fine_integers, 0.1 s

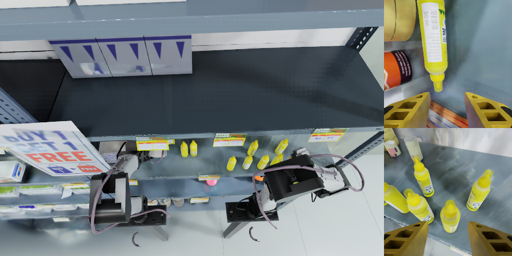R 166 -379 124, 81 30 -50, 34 -94 -2, 43. L 300 201 46, 59 -21 -78, -79 3 -61, 37. Camera -183 16 984, 52 -1 -85, -4 -100 -1
16588,-37916,12360,-25344,-4299,-14536,4285,30041,20071,4604,-18112,20014,-8328,3744

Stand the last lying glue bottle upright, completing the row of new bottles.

16593,-37905,12360,-25338,-4295,-14542,4300,30856,19211,5384,-18406,20064,-9174,3778
